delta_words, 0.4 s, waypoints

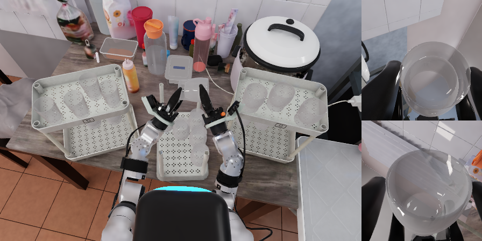R 77 543 420, -38 -38 85, 22 85 48, 76. L 13 554 428, 54 -59 59, -21 -78 -59, 59. Camera 907, 2 86 51, 100 -2 0

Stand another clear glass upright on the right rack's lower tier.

R left 1 up 1 away 1 tipaway 0 close 20 L right 0 tipaway 0 close 12
